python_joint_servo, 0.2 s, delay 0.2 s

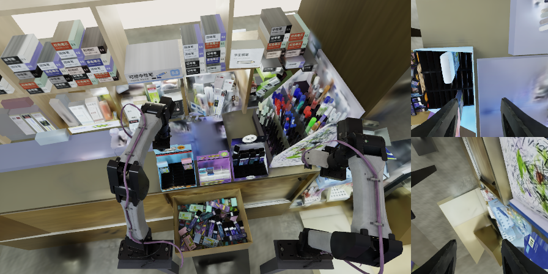R joints -11 75 89 -92 0 -86, 222 -351 283, 21 -4 -98, 95 -24 21, 40. L joints -13 113 112 -86 -11 -110, 379 256 209, 10 18 -98, 99 12 12, 39. Camera -133 43 1016, 56 3 -83, 0 -100 -3
right.servo_j([-0.188, 1.310, 1.552, -1.601, -0.005, -1.507])
right.gripper.move(0.040)
left.servo_j([-0.228, 1.969, 1.957, -1.501, -0.194, -1.927])
left.gripper.move(0.039)

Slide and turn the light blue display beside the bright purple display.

left.servo_j([-0.244, 1.734, 1.871, -1.594, -0.209, -1.931])
left.gripper.move(0.040)
